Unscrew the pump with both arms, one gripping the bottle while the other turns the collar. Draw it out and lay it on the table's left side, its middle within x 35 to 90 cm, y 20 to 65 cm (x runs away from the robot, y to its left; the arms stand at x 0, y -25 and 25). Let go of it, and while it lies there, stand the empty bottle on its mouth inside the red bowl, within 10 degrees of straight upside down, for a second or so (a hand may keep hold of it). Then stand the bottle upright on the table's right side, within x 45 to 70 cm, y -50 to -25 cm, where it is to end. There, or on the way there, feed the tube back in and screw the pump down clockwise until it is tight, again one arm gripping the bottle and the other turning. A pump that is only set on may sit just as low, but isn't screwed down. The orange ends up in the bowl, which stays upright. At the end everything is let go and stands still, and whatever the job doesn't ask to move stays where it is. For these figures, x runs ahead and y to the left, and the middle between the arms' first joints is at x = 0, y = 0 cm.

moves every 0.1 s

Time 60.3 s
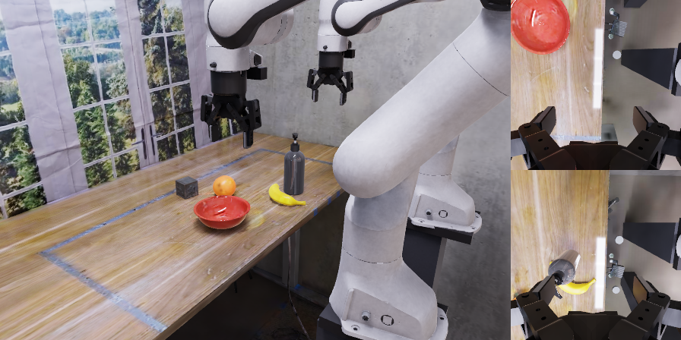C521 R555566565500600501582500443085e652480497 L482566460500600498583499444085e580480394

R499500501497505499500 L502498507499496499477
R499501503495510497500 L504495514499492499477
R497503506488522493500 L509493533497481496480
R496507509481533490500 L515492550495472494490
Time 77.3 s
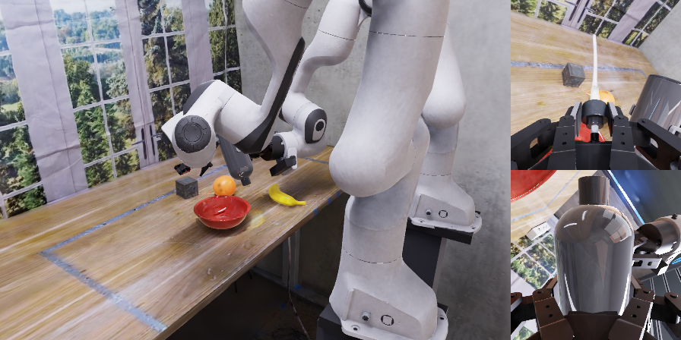C521 R477590518415494447547444431065e580486533 L456591501486547587578451538028e536474421

R474501461553516520490 L453556455488500545490
R480504467545513514490 L452562454487499539490
R483505473538510510490 L451566454487499533490
R489505483527506506490 L453566460490499523490
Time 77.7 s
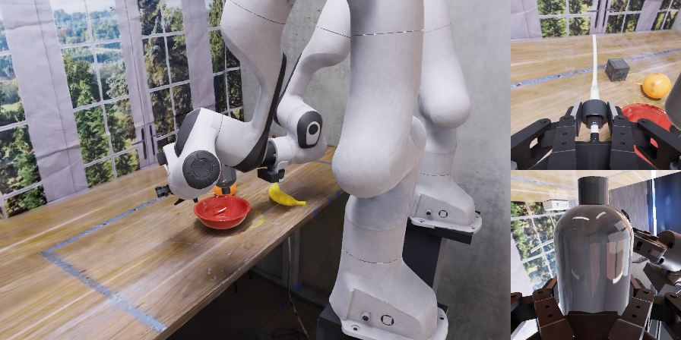C521 R469591507409498458542488410065e579485526 L444606488468547582590487542028e525478426

R493505490518504503490 L456567465492500516490
R498504496510502500490 L463562473495500510490
R501505499506502498490 L469558479496500506490
R503505499504501497490 L476551485497499504490
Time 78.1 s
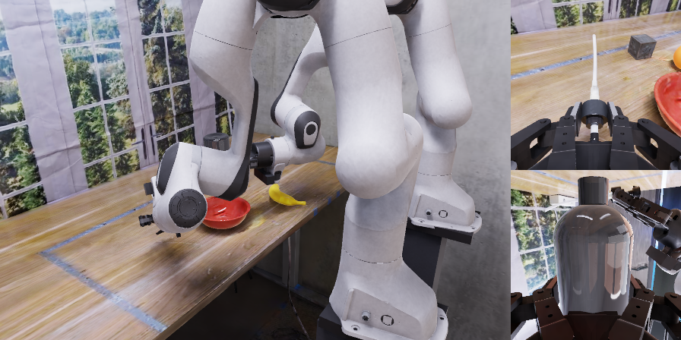C521 R467591506408499460540499408065e578485525 L435622479465548580591496542028e509486432

R503505498503501497490 L481544489498499503490
R503504497502501497490e504498503 L486537492498499503490
R503504497502501498490e504498503 L489531494498499503490
R503503498 L492525495499499504490
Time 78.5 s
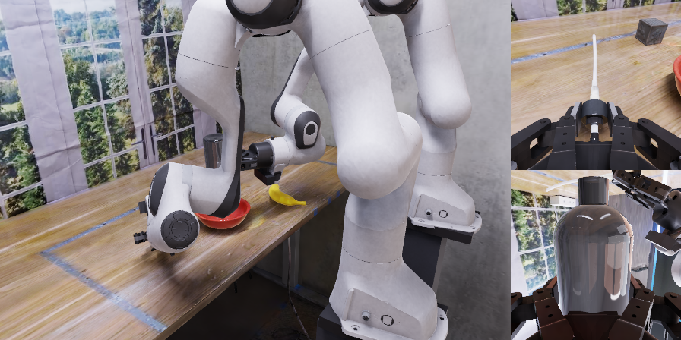C521 R467592505408500460540499408065e578485525 L432632477465549580591496542028e501493436

R503504500 L493520496499498504490
R504504501501501497490 L495516496499498503490
R504504500501501497490 L496512496499498503490
R504504500501500497490 L496509497499499503490
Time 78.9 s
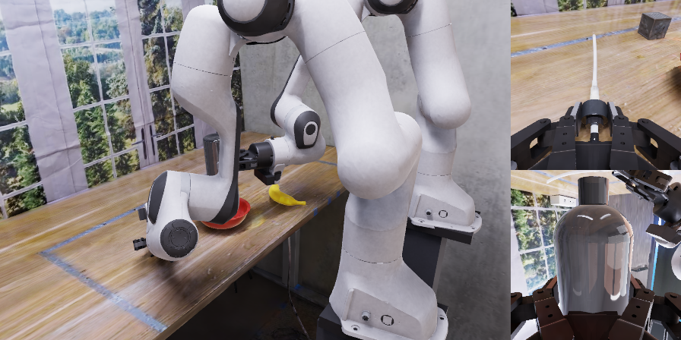C521 R467592505408499460540500408065e578485525 L431635477465549580591496542028e499496437

R504504500 L496506497499498503490
R504504500 L496505497499498503490
R504504500 L497505496499498503490
R504504499 L498505496499498503490
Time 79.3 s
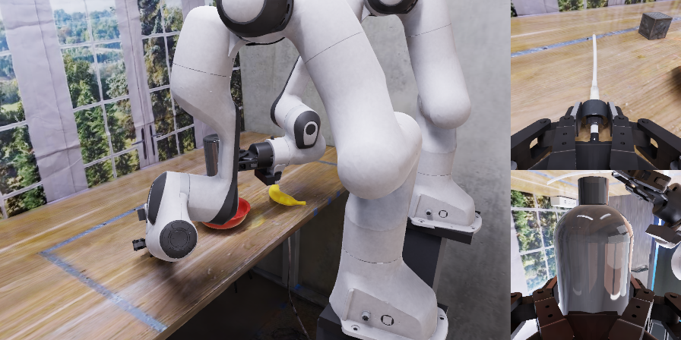C521 R467592506408500460540499408065e578485525 L431636477465548580591497542028e498496437

R503503499 L498505496499498503490
R503501499 L498505497499499503490
R502500499 L498505497499499503490
R502500499 L498505497498499503490
R502499499 L498505496498499503490
R502499500 L498505496498498503490
R502499500 L498505496498498503490
R502499500 L498505496498498503490
R502499499 L499505496498499503490
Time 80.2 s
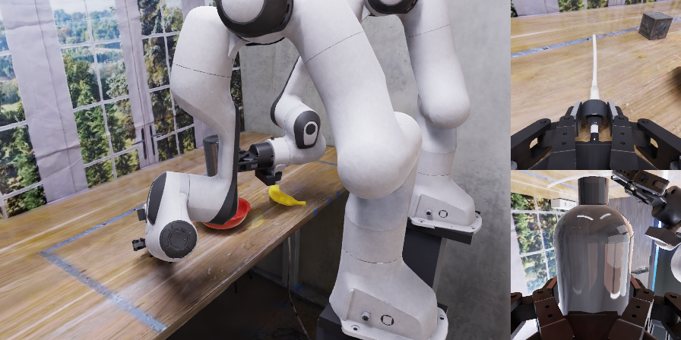C521 R467593506408501460540499408065e579485526 L430636477465548580591497542028e498496437

R502499499 L499505496498499503490
R502499499 L499505497
R502499500 L499505497
R502499500 L499505497
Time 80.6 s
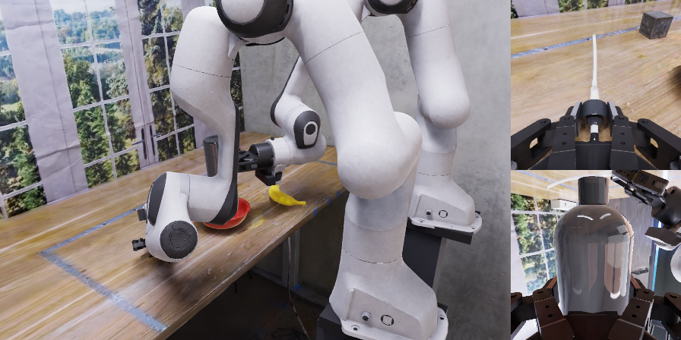C521 R467593506408502460540499408065e578485526 L430636477464548580591498542028e498497437

R502504500 L499505497499498502540
R502509499 L499505497499498502540
R502521499 L500505497499499501540
R501532499501500499490 L501504498499499501540
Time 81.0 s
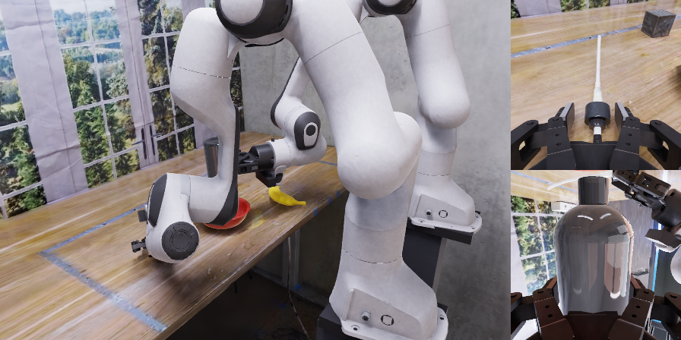C521 R468596506408503460540499408065e577487526 L430636476463548579590499543050e498497437

R500541499 L501502499499500501539
R498544499 L500501499500500501530
R498541500 L500501499500500501521
R497536501 L500501499500500501512
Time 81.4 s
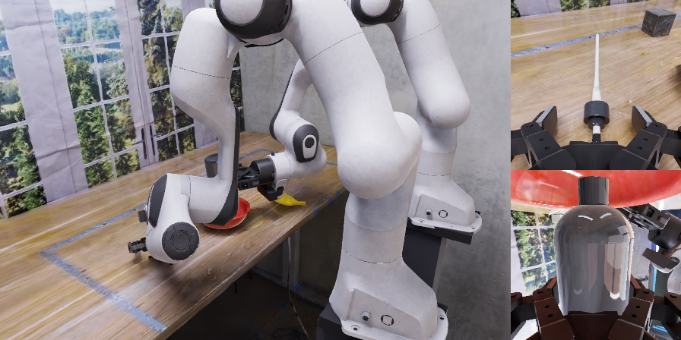C521 R468608505408505460540499408065e570493528 L430637476463548579590499543084e498497437

R497529502 L501502500
R498523502 L501503500
R498517502 L502505500
R499512502 L502507501
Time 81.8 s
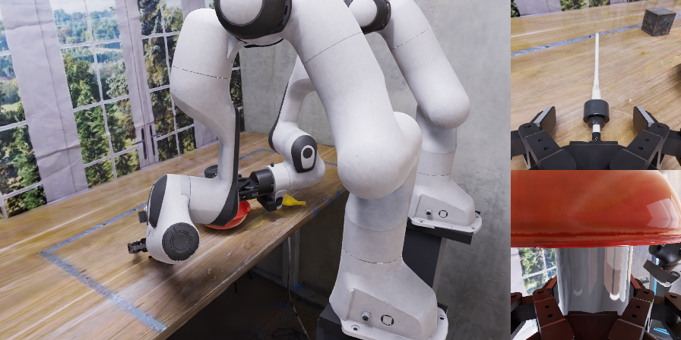C521 R467615505408505461539499408065e564498530 L430637476463549579591499542085e497497438

R500508501e494509508 L502507501
R501507501e496507508 L502507501
R502507501 L501505501
R502507500 L500503502
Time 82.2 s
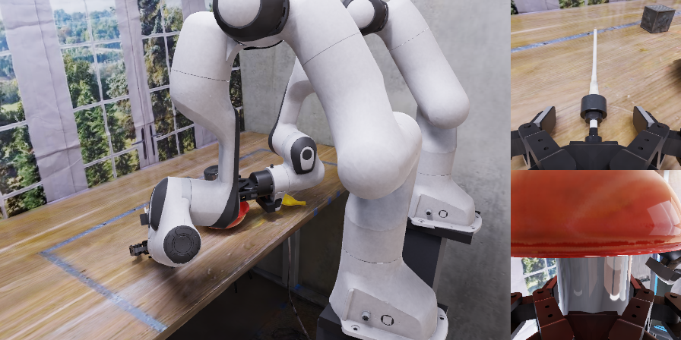C521 R467615505408504461539499408065e563499531 L431639476464549579591499542085e497498438

R502507500 L499502502
R502507500 L499501502
R502507500
R503507499
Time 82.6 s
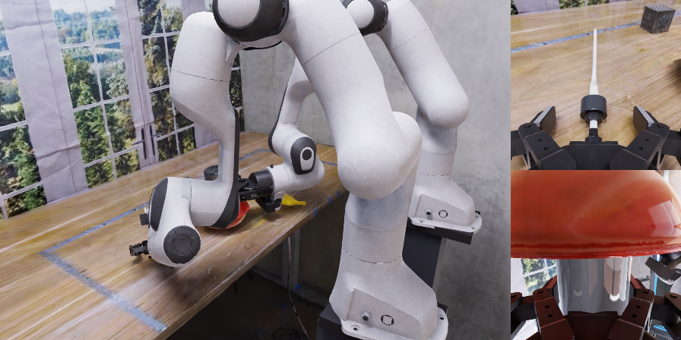C521 R467615505408503461539499408065e563499531 L431639476463549579591499542085e497498438

R502507500
R502507500
R502507500
R502507500
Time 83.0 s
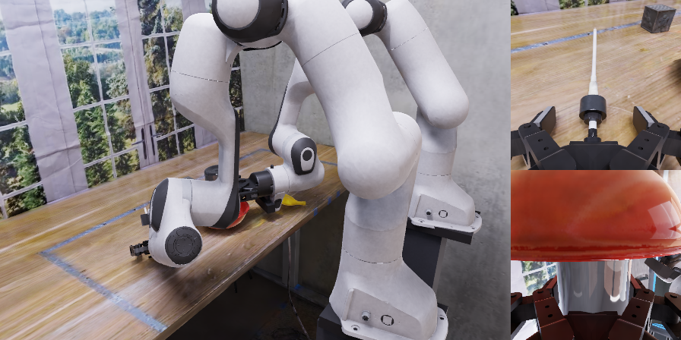C521 R467615505408502461539499408065e563500532 L431639477463548579591500542085e496499438

R502507500
R502507500
R502507500
R501507500
R501507500
R501507500
R501507500
R501507500
R501507500
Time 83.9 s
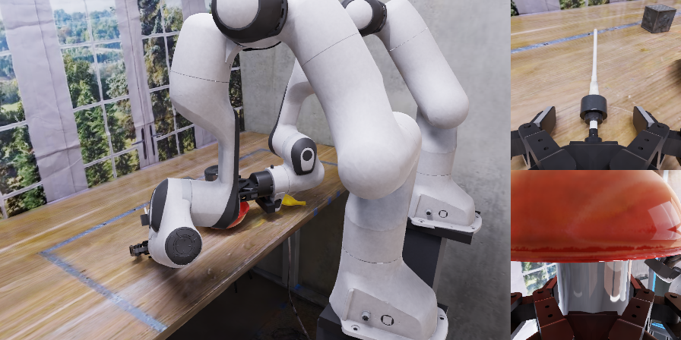C521 R467615505408502460540499408065e563500532 L431639477463548579590500543085e496499438

R501499500 L500499500500500499460
R501491500 L500497500500500499460
R501470501499500497490 L500496500500500499460
R501449501497500496490 L500495500500500499460
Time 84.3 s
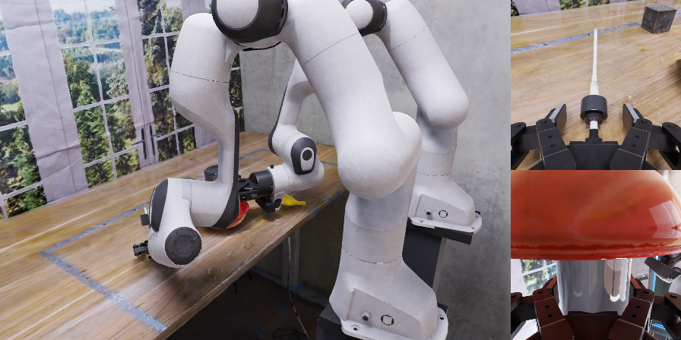C521 R467614506408503460539499408065e564498532 L431639477463548579591500543058e496499438

R501428503486501492490 L500495500500500499460
R504413504476501489490 L500495500500500499460
R509420505461503483490 L500495499499500499460
R513433505450504479490 L500496499499499499467
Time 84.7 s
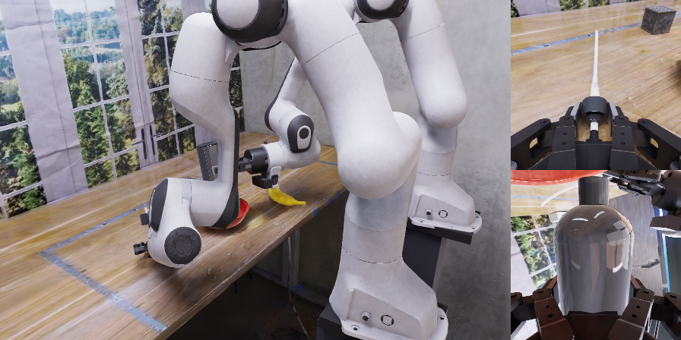C521 R463595507408503460537471412065e575488529 L430639477463548580591500542028e496498438

R514454505441504475490 L501496499499499499472
R514470505436505473490 L501497499499499499472
R512483505433506473490 L502488500499499499472
R510490505431506473490 L502480500
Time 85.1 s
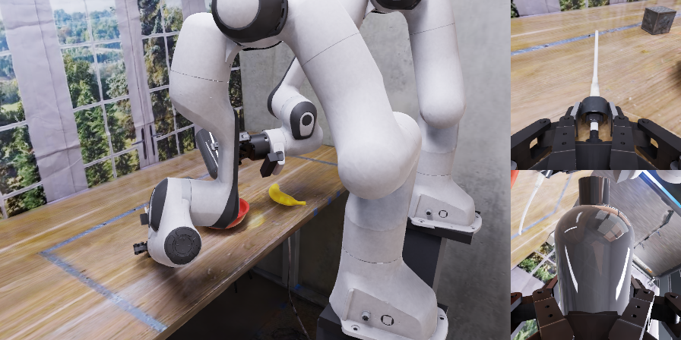C521 R465588509408503461519417447065e583483528 L430638477462547580591500542028e497498437

R508494505430506473490 L506459503502500496490
R507496506430506473490 L511441506504501494490
R506500506430507473490 L520419512509503486490
R505503506429507474490 L527404514514505479490
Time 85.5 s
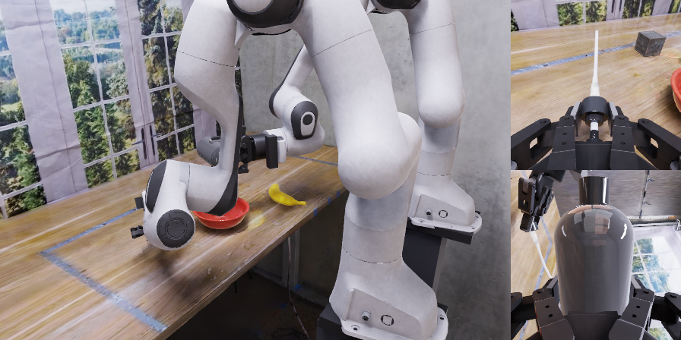C521 R465588510407503464492401513065e583483530 L430624481467544584591492540028e504491434

R504507505429507475490 L533398516517508469490
R504510504428507475490 L536397516520510462490
R503514505429507476490 L539404517517513454490
R502516505429507477490 L540413517512516449490
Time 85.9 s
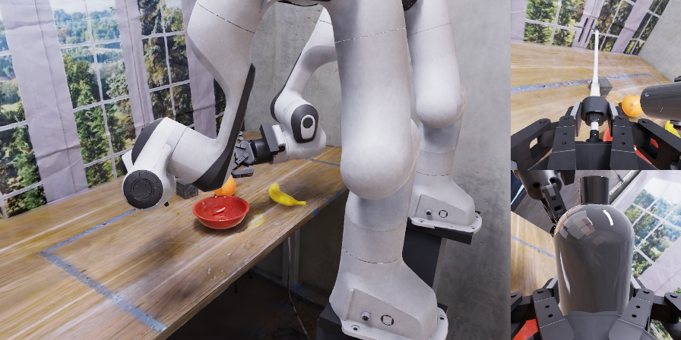C521 R466592512406504466471439574065e581485533 L438595488492533594585452523028e517481425

R501517505437506480490 L538422518502518445490
R499516505444506484490e491513522 L534428519495520445490
R498512504459505489490e492511520 L530434520484519446490
R498508503470504493490 L529438520475519448490
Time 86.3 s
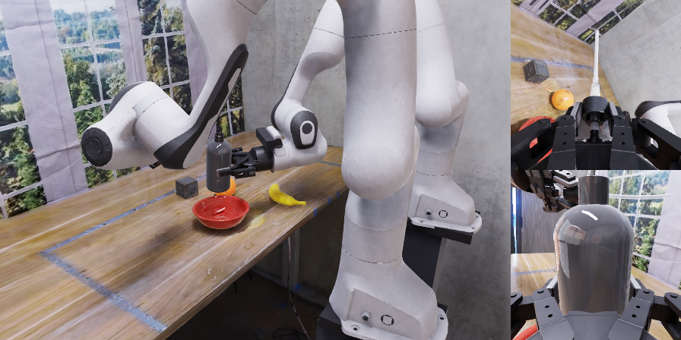C521 R466599513405505469469488594065e578488538 L448572494528527592551414510028e522478422

R498503501482502496490 L527443521465516452490
R499498499489501499490 L527445522459514457490
R500494498493501500490 L526448521452508463490
R500493497495500500490 L525450520447505468490
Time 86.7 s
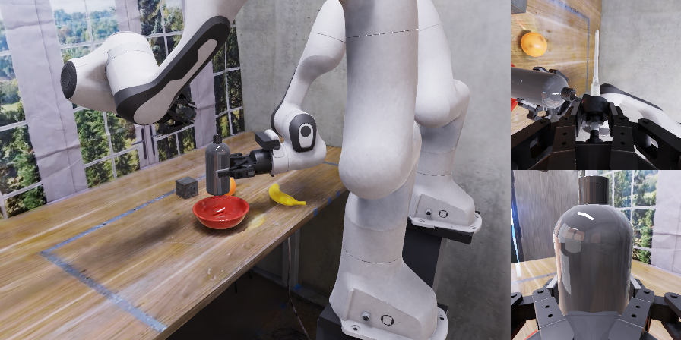C521 R466600514405505470470498595065e577490541 L456556502555539573513409539028e523478424

R501493498496500500490 L524452518443498474490
R501493498497500500490 L523453517441494479490
R502493498 L522456517440487486490
R502494498 L521457516440483491490
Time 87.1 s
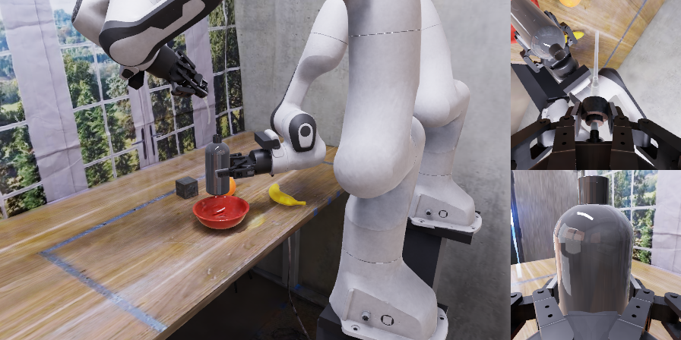C521 R465600514405504470470498595065e577490541 L464541509564560548492443582028e526477427

R502494498 L520462516444479497490
R502494498 L520466516448477500490
R502494498 L517476513459480502490
R502494498e505497502 L514484511468483503490
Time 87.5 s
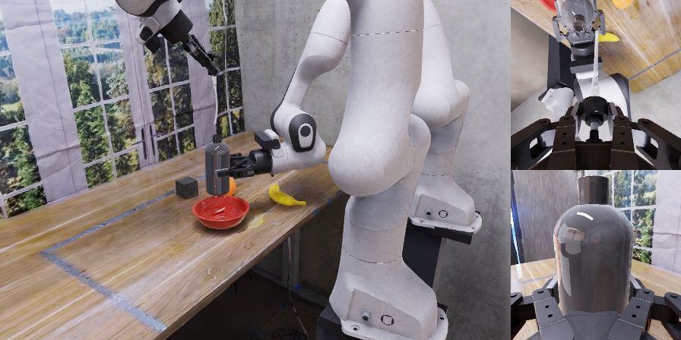C521 R465600514405504470470499595065e577490541 L471531515559576527474486595028e529477430

R502494499e505498503 L507494505479488503490
R502495500 L503500501486492502490
R503498500 L499502497491495502490
R504500499 L498503496494496501490
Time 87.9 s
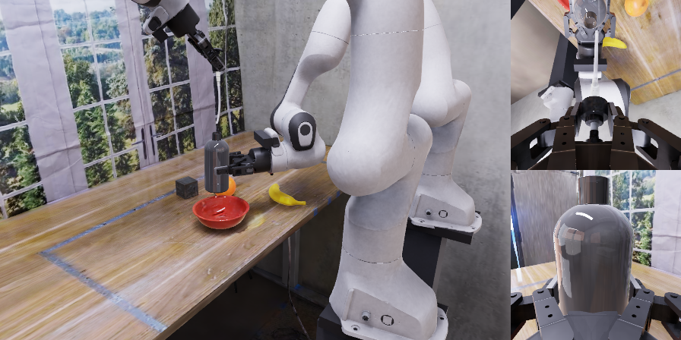C521 R465598514405503470470500595065e578490542 L472530517557579523467497594028e529477431

R504501498 L498502497495497501490
R504501498 L498502497495498501490
R504501499 L498502497496498502490
R504501499 L498502497496498502490
R504501499 L498502497496498502490
R504501499 L498502497496498502490
R504501498 L498502497496498502490
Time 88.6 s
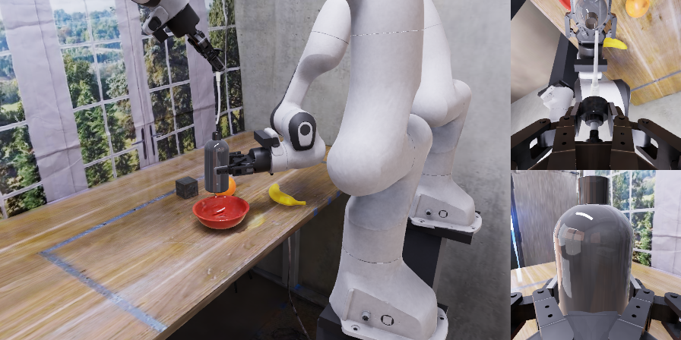C521 R465598514405503470470500595065e578490542 L472530517557579522466498594028e529477431

R504501498 L498501497496498502490
R504501499 L499501498497499501490
R503500499
R503500500
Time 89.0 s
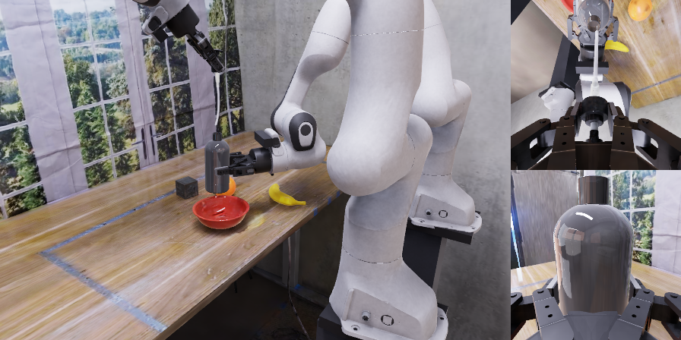C521 R465599514405503470470501595065e578490542 L472531516556580521466499594028e529477431

R503500500
R503500499
R503500499
R502500499
R502500499
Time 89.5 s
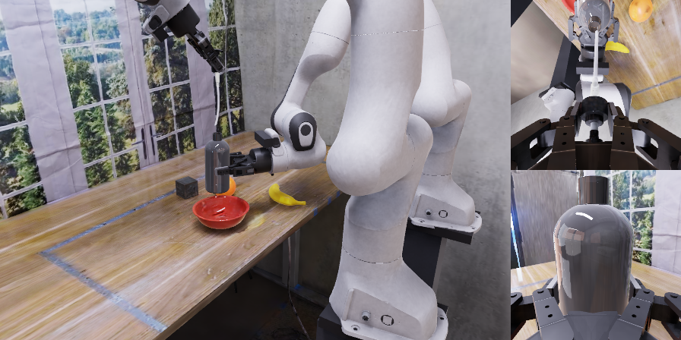C521 R465599514405503470470501595065e578490542 L472530516555581521465500594028e529477431

R502500499
R502500499
R502500499
R502500500
R502500500
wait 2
L500501500
L501502500499501500490
L502505500499502499490
